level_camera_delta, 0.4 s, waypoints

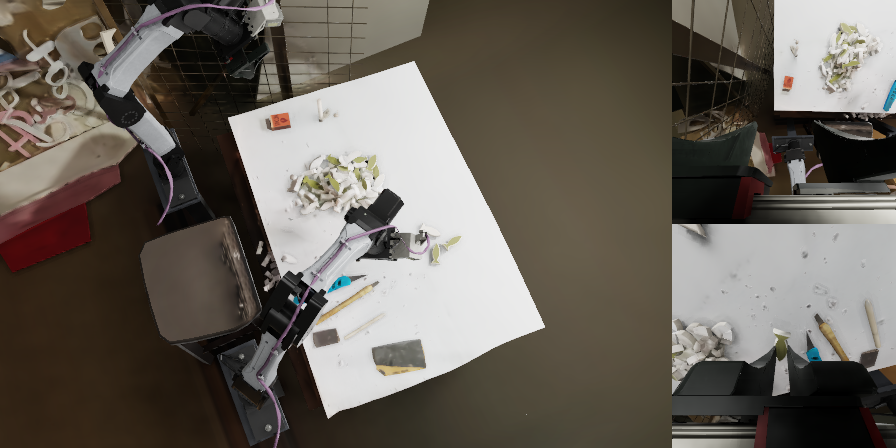R 83 1349 328, 27 96 -5, -10 -2 -99, 16. L -201 1083 710, 45 88 18, 37 0 -93, 87. Camera 1405, 0 96 29, 100 0 0

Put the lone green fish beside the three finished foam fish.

R568495503501436500486 L500500500
